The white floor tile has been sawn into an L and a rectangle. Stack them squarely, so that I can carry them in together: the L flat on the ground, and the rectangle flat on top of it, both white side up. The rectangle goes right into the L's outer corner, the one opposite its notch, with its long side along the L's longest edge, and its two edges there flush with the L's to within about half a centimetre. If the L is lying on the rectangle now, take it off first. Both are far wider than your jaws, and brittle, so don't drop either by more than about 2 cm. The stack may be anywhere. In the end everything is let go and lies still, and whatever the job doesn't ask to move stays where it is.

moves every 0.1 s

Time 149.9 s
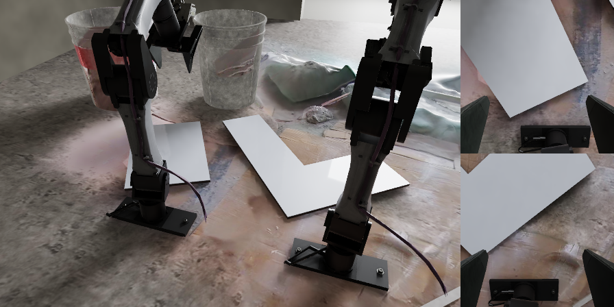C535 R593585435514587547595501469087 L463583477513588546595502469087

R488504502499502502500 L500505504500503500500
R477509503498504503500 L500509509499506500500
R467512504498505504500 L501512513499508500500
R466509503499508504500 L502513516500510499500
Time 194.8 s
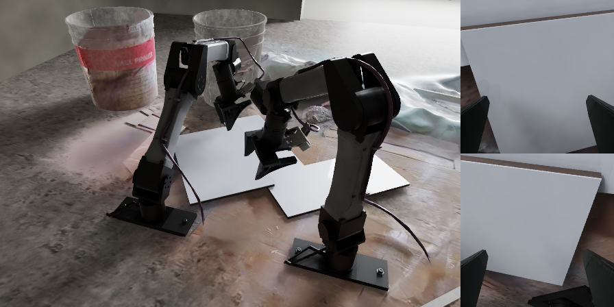C535 R517643443489597520531523408087 L499645504526595484527477406088

R491500485496498499500 L466489512508502505500
R493506484495498499500 L468493511507502505500
R492508484495497499500 L468497511507502505500
R494510484495497498500 L469497513507501505500
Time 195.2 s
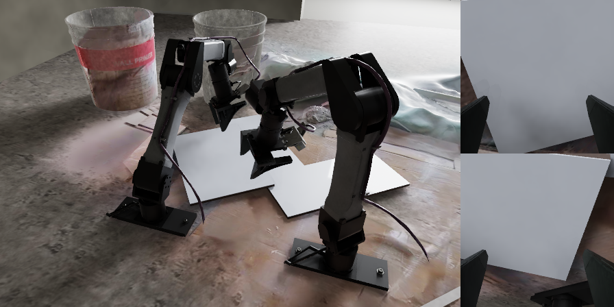C535 R514643442489597520530523407087 L494645501524596482526476406088

R494510485495497498500 L471496515508501505500
R494509486495497498500 L473495516508501505500
R495509487495497498500 L473495516509501504500
R495509487496497499500 L473496516509501504500
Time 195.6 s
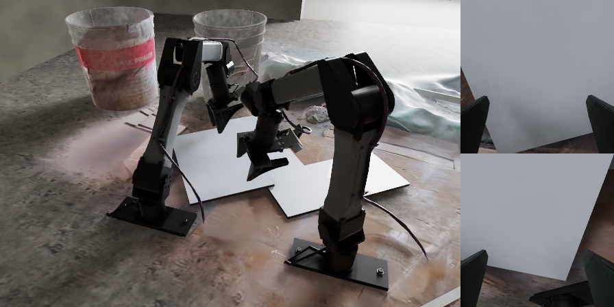C535 R512644442489598519530522407087 L492647500522596482526476406088

R497508487496497499500 L474494516508501504500
R499507486496497498500 L477493518508501504500
R501508485495497498500 L479493518508501503500
R501507485495497498500 L480493518508501503500
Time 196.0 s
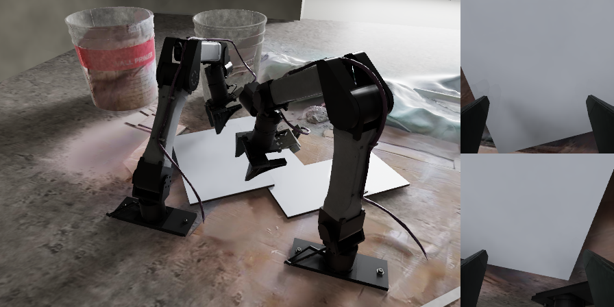C535 R511645442488597519529522407087 L491647499521596482526477406088

R502507486496497498500 L480493518508500503500
R502507486496496498500 L480492518508500503500
R502507486496497498500 L483493515507500503500
R503507487496497498500 L490495511505501502500
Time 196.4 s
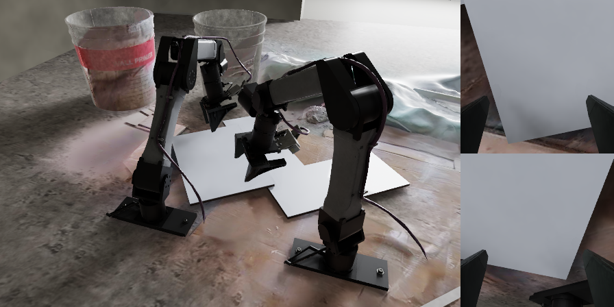C535 R510645441488598518530521407087 L486646503519597487527482405088

R503506490497498498500 L497497507503501501500
R503505492497498499500 L501498504
R502503495 L502498504
R501502497 L502498503
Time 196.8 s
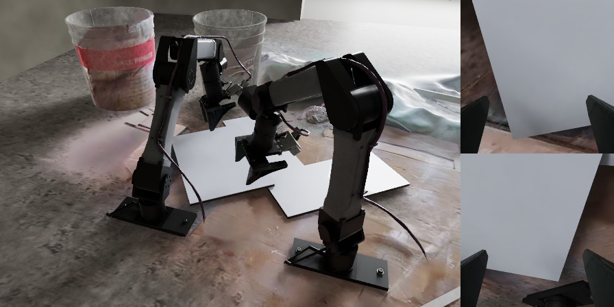C535 R511646439490598516532519407087 L485645503518598488526484405088

L502499502
hold
hold
hold
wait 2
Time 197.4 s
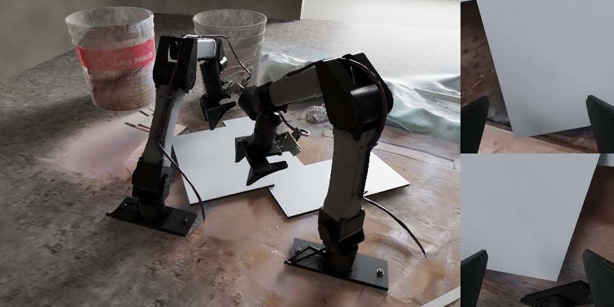C535 R511646439490598516533518407087 L485645504518598489526484405088

R500507501 L501507500
R501512501 L501513500
R500515501 L500516498
R500513502 L498519492496500501500
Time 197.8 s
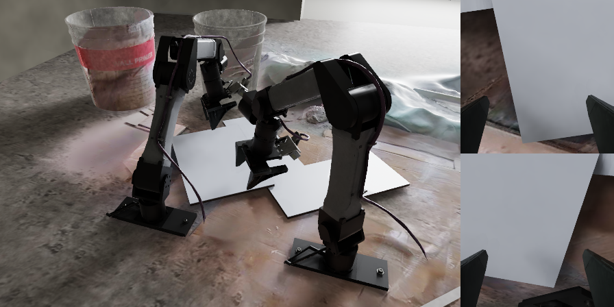C535 R511650438490598515533517407087 L486646507519598493526488404088

R499511503 L498520490495500501500
R499509503 L498520489495500501500
R499509503 L498520490495500501500
R500509503 L498520489494500501500
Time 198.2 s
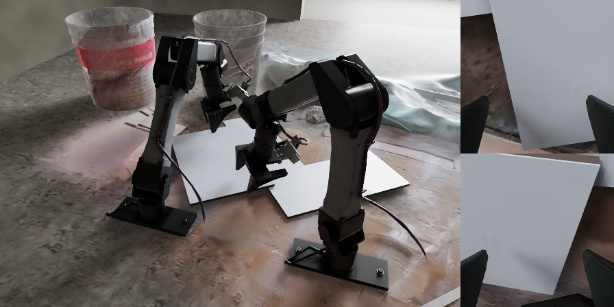C535 R511653438490598515533517407087 L486649507520598493525488404088

R499509503 L498519489494500501500
R499506502 L498518489494500501500
R499503503 L497517489494500501500
R499501503 L498516489494500501500
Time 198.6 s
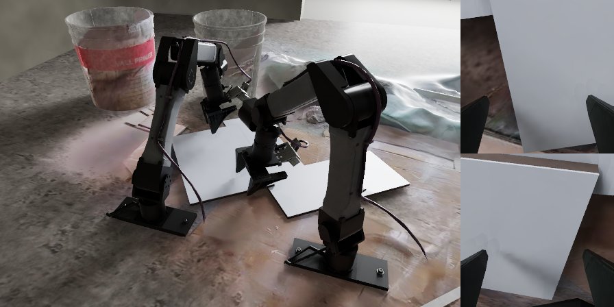C535 R512655438490598514533517407087 L486649507520598494525489404088

R499500504 L498515488494500501500
R499500504 L498515489494500501500
R499500504 L498515489494500501500
R499500503 L498512491495500501500
R499500502 L499510494496500501500
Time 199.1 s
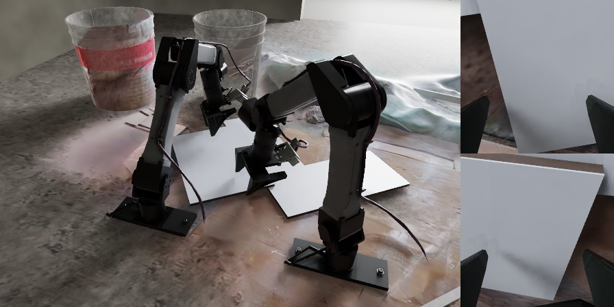C535 R511655438490598515533518407087 L486651505519598491526486404088

L500508496497500501500
L500506497
L500503497
hold
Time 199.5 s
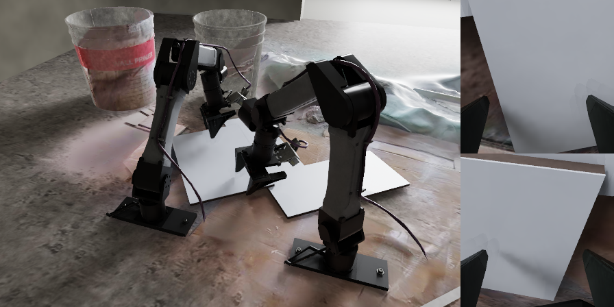C535 R511655438490598515533518407087 L486653504518598489526485405088

hold
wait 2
R499499504 L502500497
R499499506501501500500 L503500494
R498498509 L503499493499500499500
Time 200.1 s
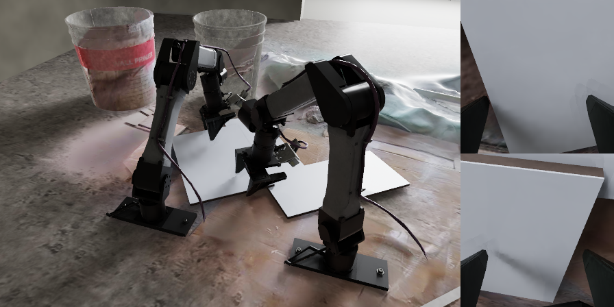C535 R511656438490598514533517407087 L485654503518598487526483405088

R496495512 L505496495
R495494514503501501500 L507493495
R495492513503501501500 L507492495
R497493510503501501500 L506490496
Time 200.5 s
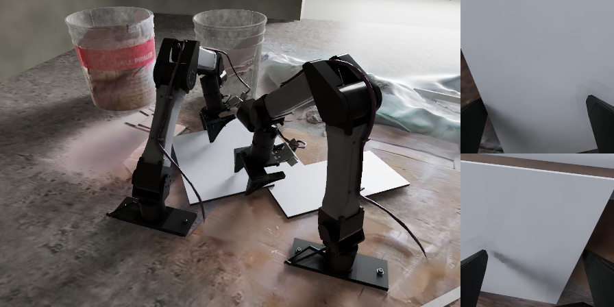C535 R511656439490598514533517407087 L485656502518598487526482405088

R497493509 L507490497
R498494508 L507490497
R498494508 L507490497
R498494508 L507490497
R499494507 L507490497
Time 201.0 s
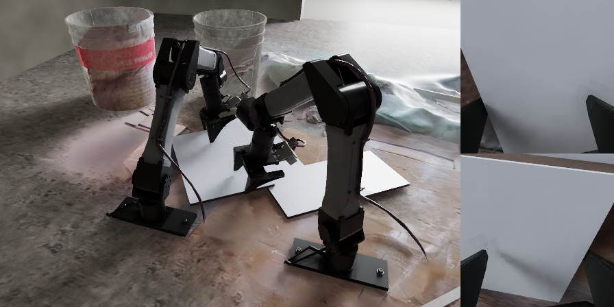C535 R510655441489598516533518407087 L485656502518598487526483405088

R500496505 L506490498
R501498503 L506490498
R501498503 L506490498
R501498503 L506490498
R501498503 L506490498
R501498503 L506491498
R500498503 L506490498
R500498503 L506490498
R500498503 L506491498
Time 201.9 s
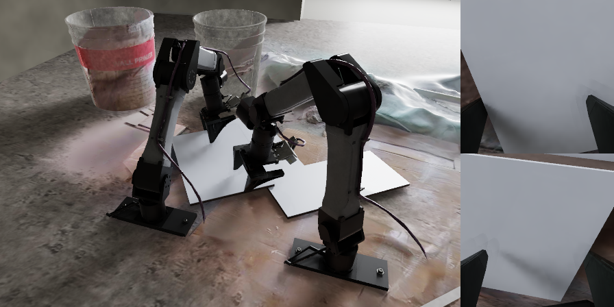C535 R510655441489598516533518407087 L485656502517598488526483405088

R500499502 L506491498
R500499502 L506491498
R500499502 L506490498
R500499502 L506491498
R500499502 L506490498
R500499502 L506490498
R500499502 L506490498
R500499502 L506490498
R500499502 L506491498
R500499502 L506490498
R500499502 L501491502502499499500
L496491505503498501500
L496491505503498501500
L495492505503499501500
L493494506503500501500
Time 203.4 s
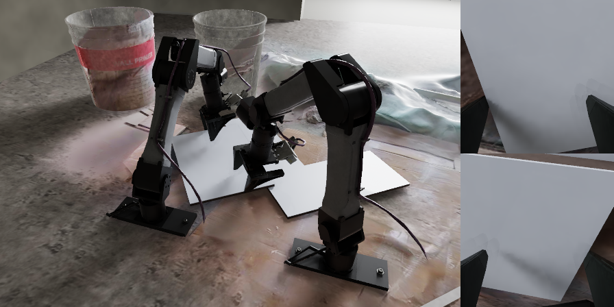C535 R510655441489598516533518407087 L485654502517598489527485405088

L493497506
L493500505
L493501505
L492501505
L494502502500500501500
L496502500499500501500
L498503497498500500500
L499504495497499500500
L501504493495499499500
L502505491495499499500
L502505491495499499500
L502505491495499499500
L502505492495499499500
L502505492495499499500
L502505492495499499500
L502505492495499499500
L502505492495499499500
L502505492495499499500
R496496506502501502500 L508513482489499496500
R492493511504502504500 L513521472484500494500
R491488519507504505500 L518520465481499492500
R490483526509505506500 L523520458477499491500
R502489517508505501500 L531519454476499488500
R514494508507504497500 L539518451475499486500
R519496505506504495500 L543518449474499485500
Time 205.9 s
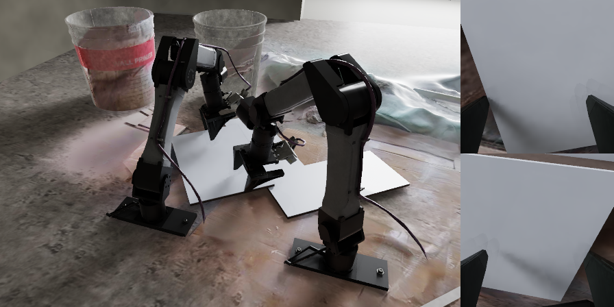C535 R510655441489598516533518407087 L485653502518598490527485405088

R524497502506504495500 L546517446474499486500
R522497502506503495500 L546518447474499487500
R524498498506503494500 L549518445474498488500
R519498498505502495500 L547517447474498488500
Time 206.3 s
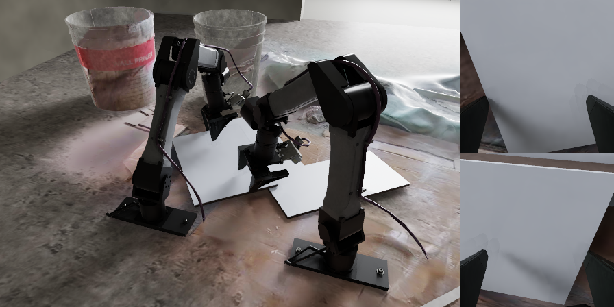C535 R514654440492598517531519407087 L487653501517598489528484405088

R524498496505502495500 L553518445474498489500
R520498498504502496500 L549518447474498489500
R525499495504502495500 L554519446474498490500
R519498498505501496500 L550518449475498489500
